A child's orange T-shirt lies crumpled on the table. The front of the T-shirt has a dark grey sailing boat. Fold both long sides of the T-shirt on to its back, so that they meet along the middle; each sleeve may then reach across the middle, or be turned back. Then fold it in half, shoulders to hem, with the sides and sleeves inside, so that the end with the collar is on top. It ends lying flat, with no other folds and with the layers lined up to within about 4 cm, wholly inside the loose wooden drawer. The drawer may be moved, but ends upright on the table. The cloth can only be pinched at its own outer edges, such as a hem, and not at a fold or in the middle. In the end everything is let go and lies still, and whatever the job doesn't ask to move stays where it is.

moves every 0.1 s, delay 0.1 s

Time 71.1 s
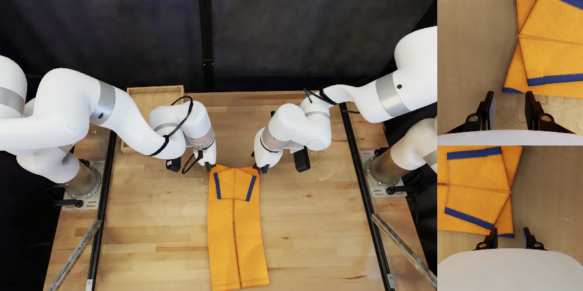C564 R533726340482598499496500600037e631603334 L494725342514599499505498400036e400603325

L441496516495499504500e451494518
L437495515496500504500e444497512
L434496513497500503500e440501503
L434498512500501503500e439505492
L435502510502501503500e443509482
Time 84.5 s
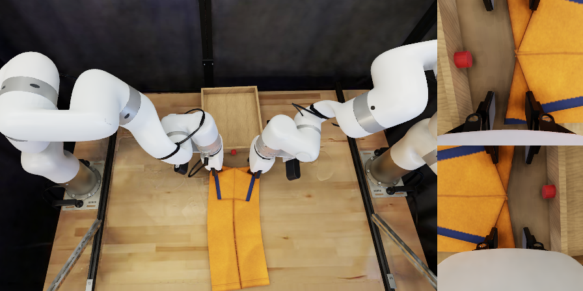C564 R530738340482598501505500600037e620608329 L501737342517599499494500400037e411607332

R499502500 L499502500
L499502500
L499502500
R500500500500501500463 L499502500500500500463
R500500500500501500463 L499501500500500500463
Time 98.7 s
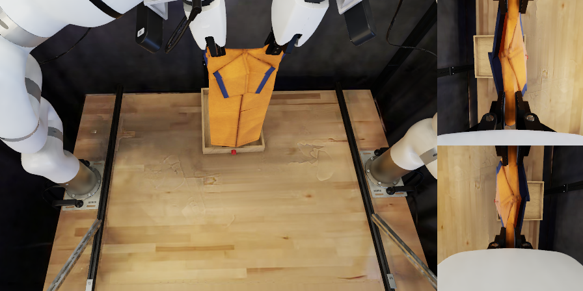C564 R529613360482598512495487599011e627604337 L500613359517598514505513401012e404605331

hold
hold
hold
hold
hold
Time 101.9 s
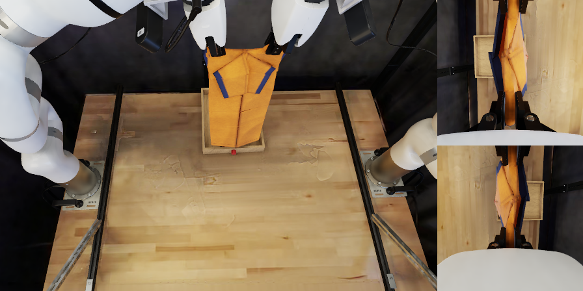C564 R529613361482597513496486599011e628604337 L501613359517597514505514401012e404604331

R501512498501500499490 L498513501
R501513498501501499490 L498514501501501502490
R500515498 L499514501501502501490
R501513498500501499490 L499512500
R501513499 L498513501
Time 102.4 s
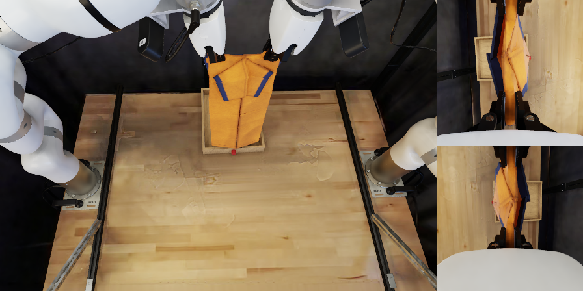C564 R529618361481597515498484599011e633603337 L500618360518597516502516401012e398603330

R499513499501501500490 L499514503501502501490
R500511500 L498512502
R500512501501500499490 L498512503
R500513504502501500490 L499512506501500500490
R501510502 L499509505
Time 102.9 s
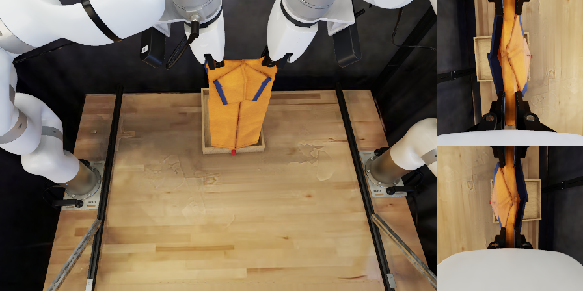C564 R528624362482597518501482598011e636602338 L500624361518597517500517402012e394602329

R501508504 L498509506501501501490
R499509508 L499509510
R500508508501501499490 L498508508
R501508508 L498508508501499500490
R500509510502500500490 L499508510
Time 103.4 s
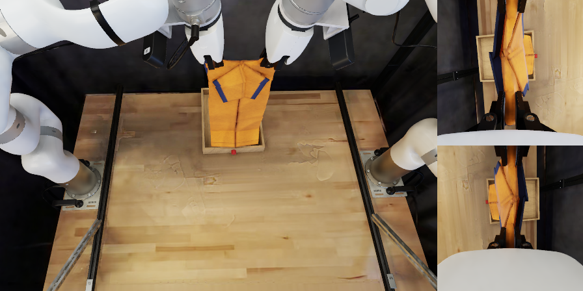C564 R528628365482597519501481598011e638602339 L500628365518597518499519402012e392601329

R500508509 L498508509501500501490
R501508507 L499508508
R500509509 L500509509501500500490
R501508508501500499490 L499508508
R500508508 L498509508501500501490
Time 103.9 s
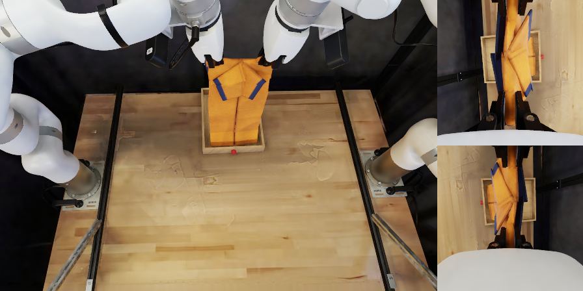C564 R528632369482596521501479598011e640602340 L500631370518596520499521402012e391601329

R499509509501500500490 L499510509
R500509508 L499509508501499501490
R501509507501500499490 L499508508
R500510509 L499510509501500500490
R500509508 L498509508
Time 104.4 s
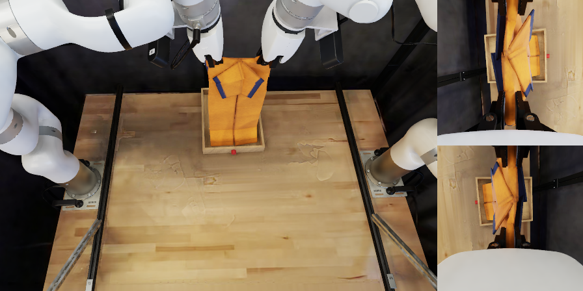C564 R528635374482596522501477597011e640601341 L500635374518596522499523403012e390601329

R501509508501500500490 L498509507501500501490
R500510508 L500510508
R501510506 L499510507
R501510507501500499490 L498510507501500500490
R500511508 L499511508
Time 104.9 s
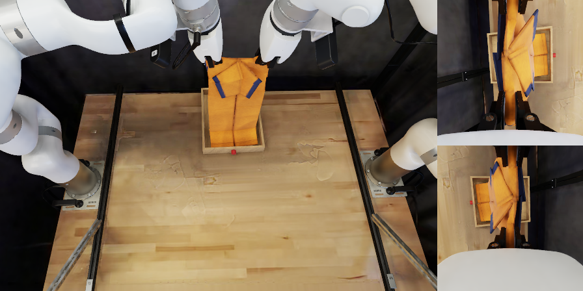C564 R528639377482596523501476597011e641601341 L499639378517596523499524403012e389601329

R500509506 L498510506
R501510506501500500490 L499510506
R500511508 L500511507501500501490
R501511506 L499510507
R501509508 L499509508
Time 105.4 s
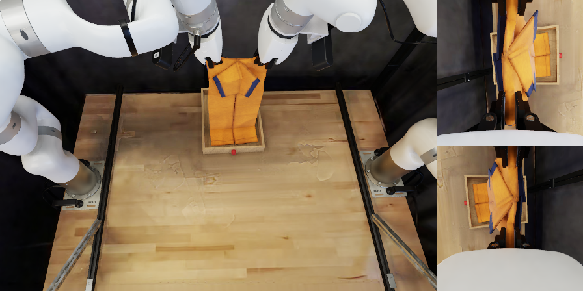C564 R528644381482595525500475597011e642601342 L499644381518595525499526403012e389601329

R500508510501500499490 L499509511
R500509512 L498510513501499500490
R500508510 L498509510
R500508511501501500490 L498508510
R500508512 L499507512
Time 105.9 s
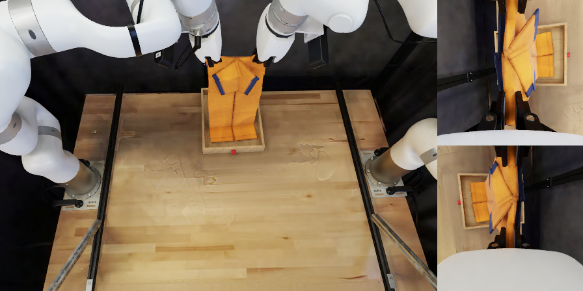C564 R528647386482595526500474596011e641601342 L499647386518595526500527404012e389601330

R500509513 L499509513501500501490
R500508513 L499509513
R500507511501500499490 L499508511
R500507511 L499507511
R500508512 L499508511501500500490
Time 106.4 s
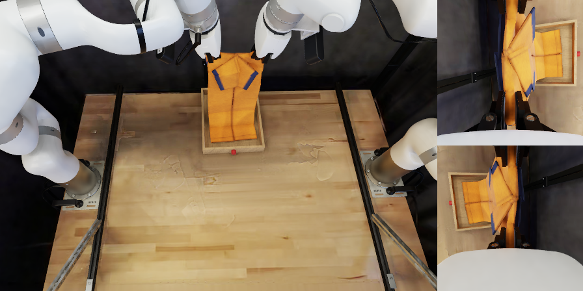C564 R527650392482595527501472596011e640602342 L499650392517595527499528404012e390601331

R500508513501500500490 L499509513
R500508513 L498509513
R501508510 L498508511
R501508510501500500490 L499508510501499500490
R500509511502500500490 L499509510
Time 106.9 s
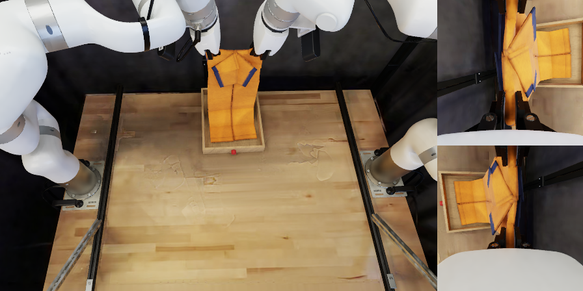C564 R527654399482594529500471596011e639602342 L498654399518594529499529404012e391601332

R500511512 L499511511501500501490
R500511512501500499490 L499511512502499501490
R501509510 L499510509
R500509509501500499490 L498510508
R500510510502499500490 L498510510501500500490
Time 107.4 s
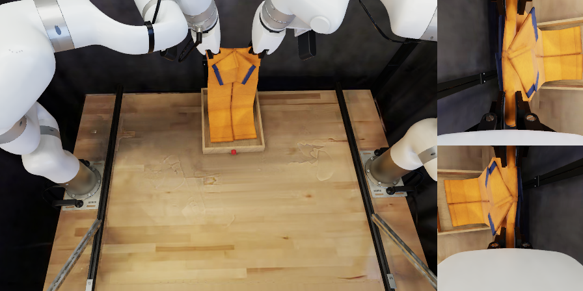C564 R527658404482593531500469595011e637602342 L498658404518593531500532405012e392602333

R500511511 L499511511502499501490
R501511511501500499490 L499512510
R501509510 L499510508
R500511508501500500490 L498510508501499500490
R500512508502499500490 L499512507
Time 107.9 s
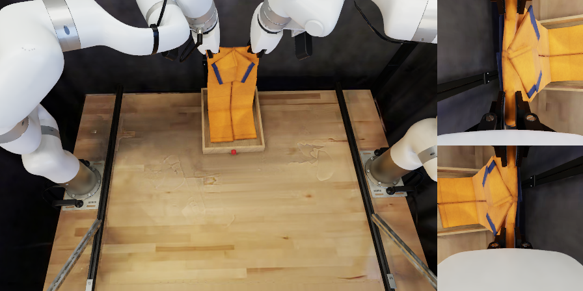C564 R526662410481593533499466594011e635602342 L498662409517593534501534406012e394602334

R501515507 L499516506501499501490
R501515507 L499515507
R501512507501500499490 L499512505501500501490
R501512504502499499490 L498513504
R500514502 L499515502501499500490
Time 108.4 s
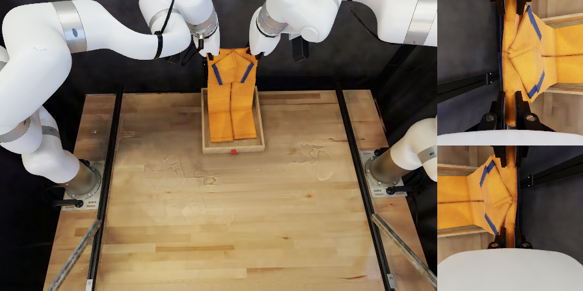C564 R526668413481592535498464593011e634603342 L498668413517592536502536407012e395602334

R501517502501499500490 L498517502502499500490
R501517502 L499517501
R502513501501500499490 L499513499500499501490
R502511498 L499512497501499501490
R501513495502499500490 L500513494502500501490
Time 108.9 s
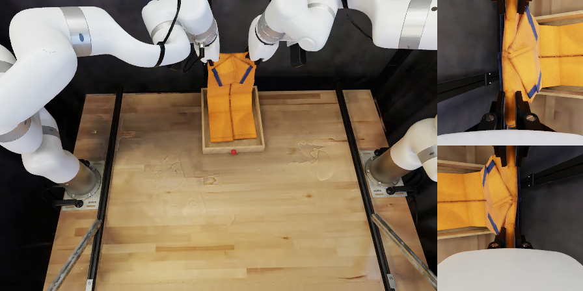C564 R526674415481591537497462592011e634603342 L497674414516591538504538408012e395602335

R501515493 L499516492502500501490
R501516492502499499490 L500515492
R500512494 L500512493501500501490
R501511490502499500490 L500510492502499501490
R501510490503500500490 L501510488503500500490
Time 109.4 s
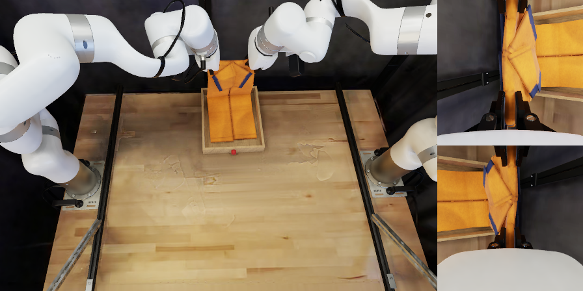C564 R526680412480589541496457590011e635603342 L497680411515589542505542409012e395602334

R501512486502499499490 L501511486503501500490
R501511487503499500490 L500511487503501501490
R501509489 L499510490
R501510489502499499490 L500509489502500501490
R500510489504500500490 L500509489504500500490
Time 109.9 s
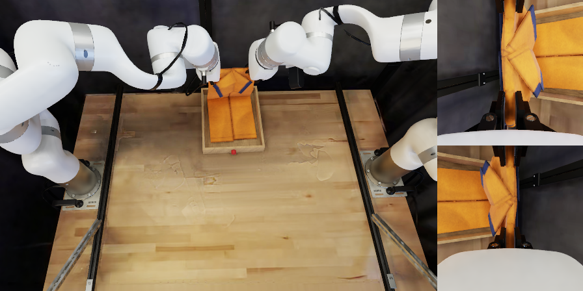C564 R527684407480587546496453588011e637602342 L498684406515587547505547412012e394602333

R500511486503500500490 L501511486504501500490
R501511486503499499490 L500512486503500501490
R501509489503499499490 L500509489
R501509488503499500490 L501509489503501501490
R501510488503500500490 L500510489504500501490
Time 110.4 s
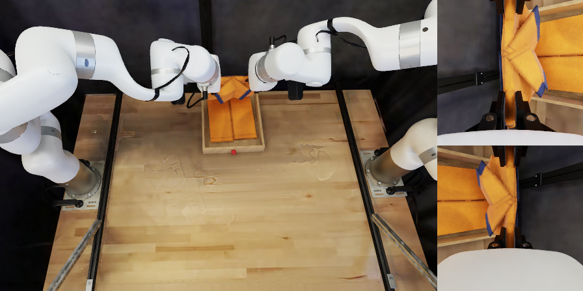C564 R527689402480583551496447585011e637602341 L498688401515584553505553415012e394602332

R501512487503499500490 L500512486504501501490
R501511488504499500490 L500511488504501500490
R501510489503500499490 L500510489503501501490
R501509489503500499490 L500509489503500501490
R501510489504499500490 L501511489503500500490
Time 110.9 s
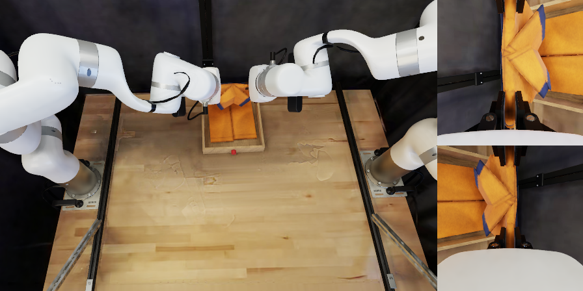C564 R527693397480580557497442581011e637602341 L498693396515580559505559419012e394602331

R501512487504499500490 L500513487503501501490
R501512487504499499490 L500512487504501501490
R501510489503499499490 L500510489503501501490
R501510490503500499490 L500511490503500501490
R501511490504500500490 L500511491504500501490
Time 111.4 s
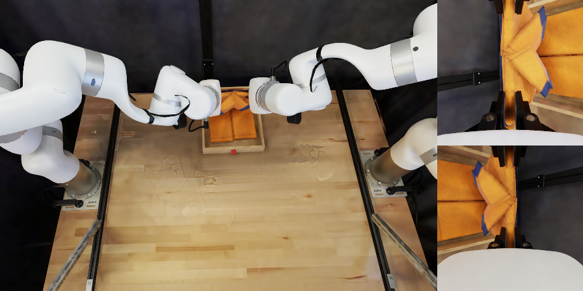C564 R527697392479576562497436577011e635602339 L499697391515576564505564423012e396602330

R500513488504499500490 L501513488504501501490
R501513489504499499490 L500512488504500501490
R501511491504500499490 L500511490503501501490
R501511490503500499490 L501511490503501501490
R501511490504499500490 L499512491504500501490
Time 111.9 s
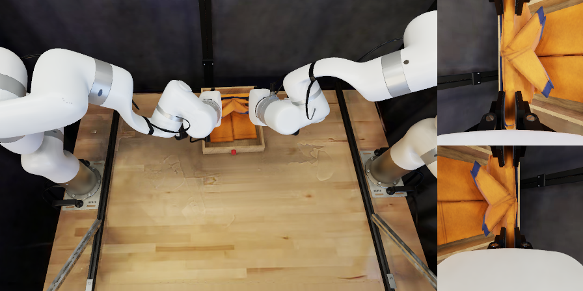C564 R527702388479571567497431573011e632603337 L499702386514571569504569428012e399603330

R501512489504499500490 L500513488504501501490
R502514489504499499490 L500513489504501501490
R501511491504499499490 L500511491503500501490
R501511491503500499490 L500511490502500501490
R501511490503500500490 L501511490503501500490
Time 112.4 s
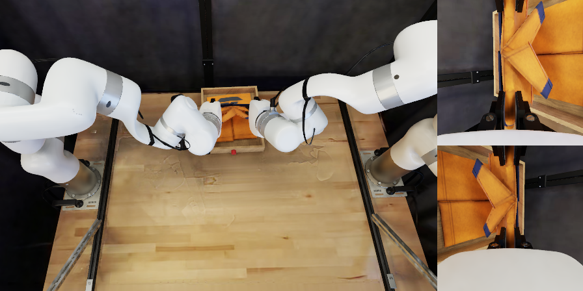C564 R528708383479566572497426567011e628604335 L499708382513566574504574433012e403604329

R500512489503499500490 L501512489504501501490
R501512489503499499490 L499513489503500501490
R501510491503500499490 L501511490502500501490
R501510490503500500490 L500510491502501501490
R500509491 L501510490
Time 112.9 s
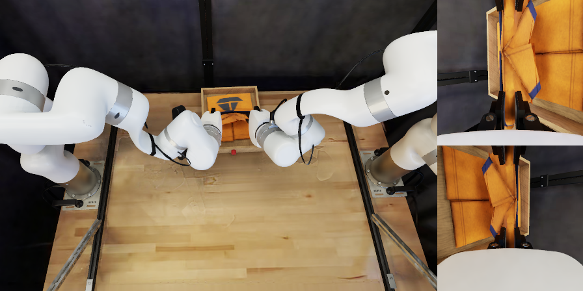C564 R528712379479563575497423564011e625605332 L499712378513563577504577437012e407606329

R500509491502499499490 L500510490502500501490
R501508492 L500508492
R500508491 L501508492501501500490
R500507493501500500490 L501507494502501500490
R500505495 L500506494
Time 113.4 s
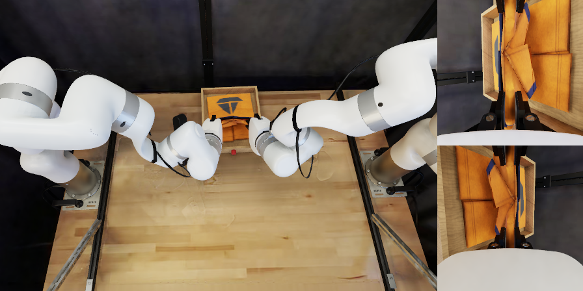C564 R528717375479560577497421561011e621607329 L499716373514560579504579439012e411607328

R500505495501499500490 L500505494
R500505495 L500504495
R501505495501500499490 L500505495501500500490
R501505496 L500505495
R499504495501499500490 L500505495
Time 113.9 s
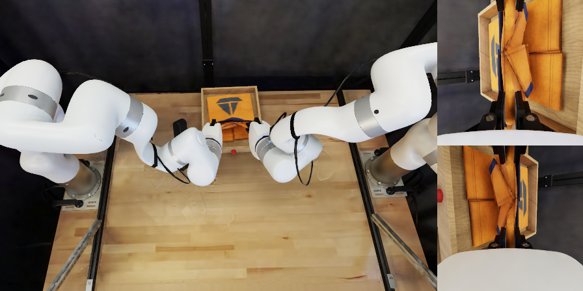C564 R529719373479559578497420560011e620608327 L499719371514559580503580440012e413608327

R500503496 L500504496
R501503496 L501504497501500500490
R501504497501500500490 L501503497
R500504497 L500503496
R500503497 L500503497
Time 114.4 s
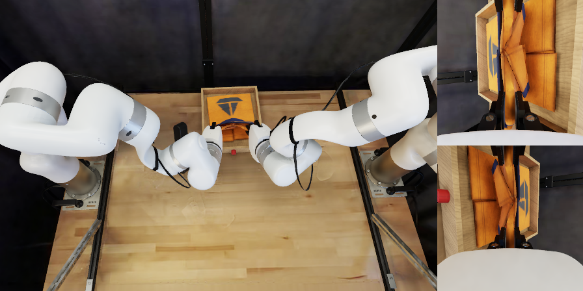C564 R529720371479558579497419559011e619609326 L500720370513558580504581441012e414609327

R500502497 L500503497501500501490
R500502497 L500503498
R500502498501500500490 L501503497
R500502498 L500502497
R500503497 L500502497
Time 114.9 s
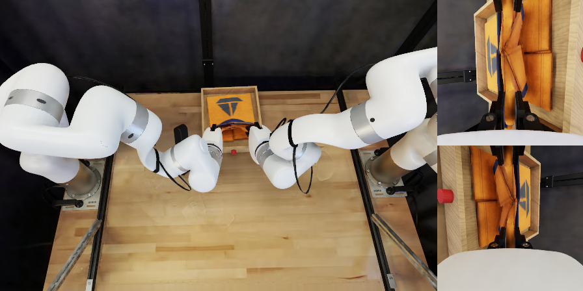C564 R529721370479557579498419558011e618609325 L500721369513557581503581442012e415609326

R500502497 L500503497
R500502497 L500503498
R500502497 L500502498501501500490
R500502497501500500490 L500502497
R500502498 L499503497
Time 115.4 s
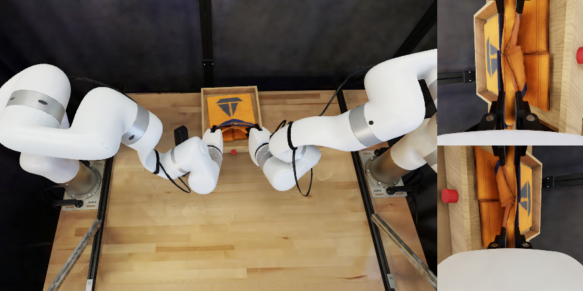C564 R529722369479557579498418558011e617610325 L500722368514557581503582442012e416610326

R500502498 L499502498
hold
hold
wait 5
R500500500500500500527 L500501500500500500527
R500500500500500500527 L500500500500500500527
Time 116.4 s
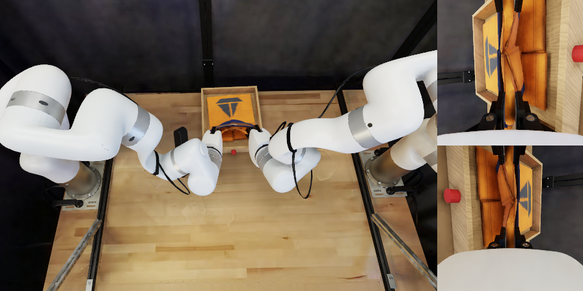C564 R529723369479556580498418557013e617610324 L500722367514557581503582443013e416610326

R500500500500500500522 L500500500500500500522
R500500500500500500506 L500500500500500500506
hold
hold
hold
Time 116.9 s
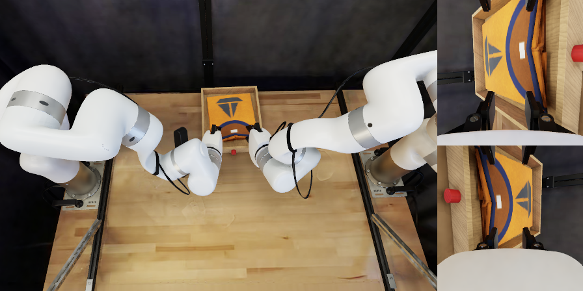C564 R529723369479556580498418557037e617610324 L500723367514557581503582443037e416610326

R501496496 L499496496
R503493491 L498493491
R504491488 L498491488
R505491489 L498491488
R504491489 L498491488
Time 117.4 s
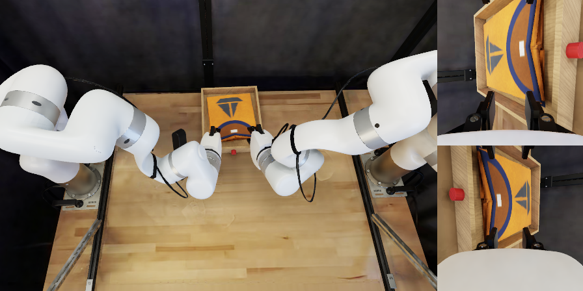C564 R530720366479556580498418557037e619609324 L499720365513557581503582443037e415609325

R504492489 L498491488
R503494491 L498493491
R506494496498499499500 L494493495498500500500
R510492499496500499500 L490492498496500500500
R512490500496501500500 L489490500497500499500
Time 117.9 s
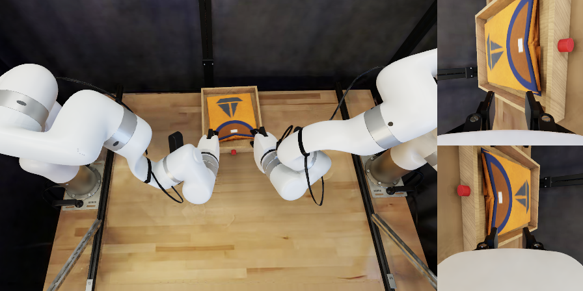C564 R532716361478557579496419558037e623607325 L497717359513558581502581441037e411607324

R512490500497500500500 L488491500497500500500
R513491500497500500500 L488492498497500500500
R513492500496500500500 L489490499497499499500
R509494500497500500500 L492493499
R509493501497501500500 L492493500497500500500
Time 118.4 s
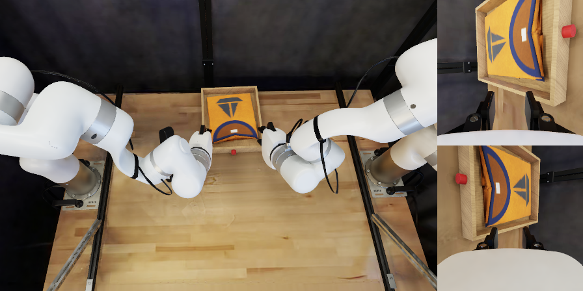C564 R537712361478562575496423563037e632603331 L491712359514563577503577437037e401603324

R511492501497501500500 L489493500496500500500
R512491502496500500500 L488490501497500500500
R513492502496500500500 L487491501497500500500
R513492502496501500500 L488491501497500499500
R513492501497500500500 L488491501497499500500
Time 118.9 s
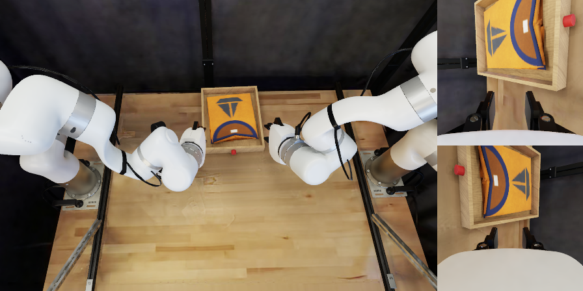C564 R543707361479567571497427568037e641601337 L486707358514567573503573432037e391601325

R511492501497500500500 L489493500497499500500
R506496501 L495496501
R502499501 L498499502
hold
hold
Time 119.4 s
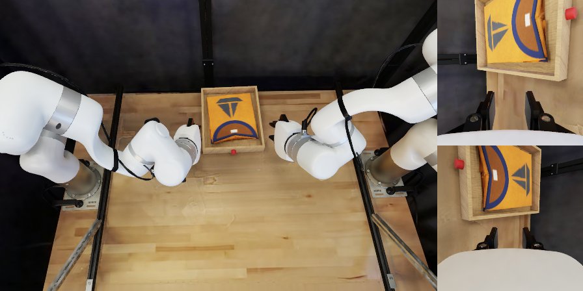C564 R546705361479570569496429571037e646601341 L483705358514569571504571430037e386600325

hold
hold
hold
hold
hold
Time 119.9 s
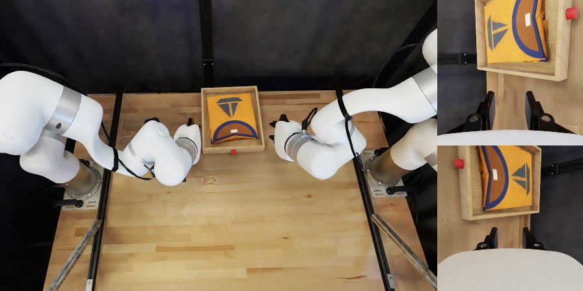C564 R546705361479570569496429571037e646601341 L483705358514569571504571430037e386600325

hold
hold
hold
hold
hold
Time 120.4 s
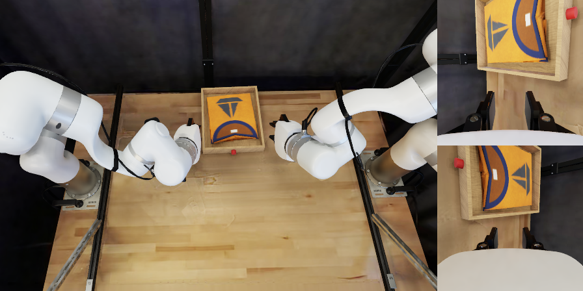C564 R546705361479570569496429571037e646601341 L483705358514570571504571430037e385600325

done
